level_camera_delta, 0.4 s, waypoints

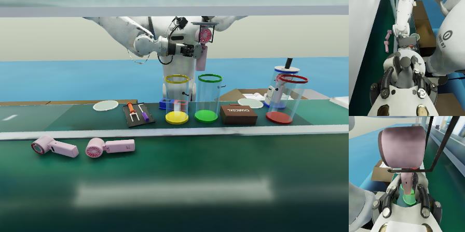R 112 101 768, 99 11 12, 12 0 -99, 30. L 121 -41 765, -91 42 3, 3 -1 100, 24. Camera 441, 0 50 87, 100 1 0

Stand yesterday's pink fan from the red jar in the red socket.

R495500545500499500471 L500501500500499500476
